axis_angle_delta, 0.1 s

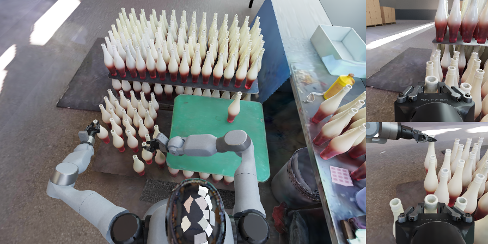R 536 260 303, 32 72 -61, 91 -41 0, 28. L 715 598 313, 94 8 -33, 9 -100 2, 28. Camera -83 37 1473, 56 -2 -83, -1 -100 2

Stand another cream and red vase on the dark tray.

right position: -0.2 0.0 -1.4; rotation: 0.66 0.72 0.22 0.3; gripper: 0.0
left position: -0.1 0.2 -1.6; rotation: 0.85 0.43 -0.30 1.2; gripper: 0.0
